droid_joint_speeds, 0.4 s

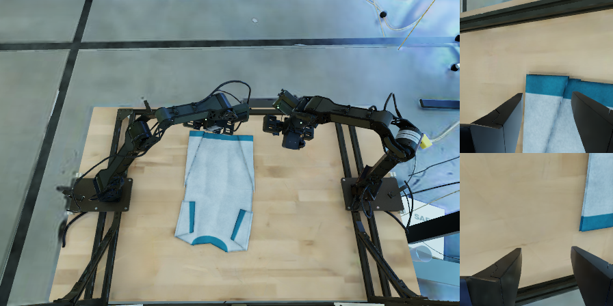R joints -33 95 67 -43 0 -120, 210 -162 110, 18 25 -95, 6 96 27, 38. L joints 27 132 114 -83 -29 -62, 250 128 95, 36 36 -86, 0 -92 -39, 37. Camera -298 38 1049, 41 -1 -91, -1 -100 1

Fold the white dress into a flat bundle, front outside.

[0.00, 0.00, 0.00, 0.00, 0.00, 0.00, 0.52, 0.09, -0.07, -0.13, 0.14, 0.16, 0.44, 0.53]
